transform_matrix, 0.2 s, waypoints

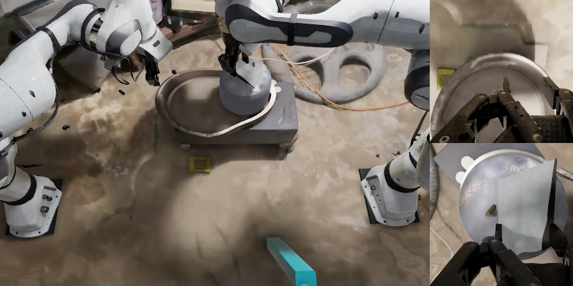R 301 -108 334, -12 -13 -98, -75 66 0, 57. L 303 160 292, 0 0 -100, 100 6 0, 45. Camera -284 -29 1123, 39 1 -92, -3 -100 -2
right matrix: -0.648 -0.752 -0.119 0.301 -0.741 0.659 -0.133 -0.108 0.179 0.002 -0.984 0.334; gripper: 0.057
left matrix: -0.058 0.998 0.004 0.303 0.998 0.058 -0.004 0.160 -0.005 0.004 -1.000 0.292; gripper: 0.045

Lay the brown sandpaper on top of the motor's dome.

right matrix: -0.646 -0.754 -0.114 0.300 -0.743 0.656 -0.132 -0.107 0.175 0.000 -0.985 0.333; gripper: 0.024
left matrix: -0.058 0.998 0.002 0.302 0.998 0.058 -0.004 0.160 -0.004 0.002 -1.000 0.293
